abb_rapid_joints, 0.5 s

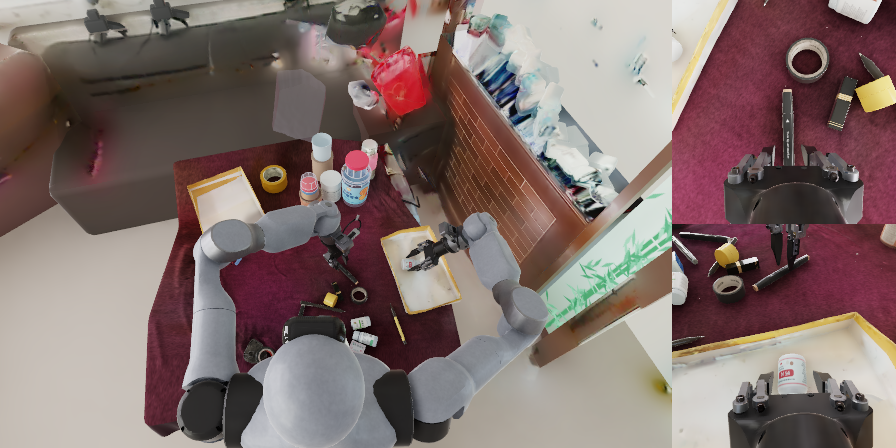R joints 2 39 -48 52 30 11 -79, 532 -311 26, 2 63 -78, 100 -3 0, 52. L joints 147 85 -85 -63 -29 -3 54, 529 -70 26, -6 -18 -98, -64 76 -11, 35. Camera -128 -25 1313, 54 -2 -84, -3 -100 0
T_ROB_R: MoveAbsJ [2.4,38.5,-47.9,51.6,30.4,10.5,-79.3], vmax, fine, tool0;
T_ROB_R: g_MoveTo 51.9;
T_ROB_L: MoveAbsJ [146.7,84.5,-84.8,-63.3,-29.0,-3.3,53.6], vmax, fine, tool0;
T_ROB_L: g_MoveTo 35.1;

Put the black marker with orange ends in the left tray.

T_ROB_R: MoveAbsJ [10.0,34.1,-51.5,55.8,33.8,7.3,-83.2], vmax, fine, tool0;
T_ROB_R: g_MoveTo 51.7;
T_ROB_L: MoveAbsJ [149.8,83.7,-88.5,-62.5,-25.2,-2.4,55.1], vmax, fine, tool0;
T_ROB_L: g_MoveTo 2.7;
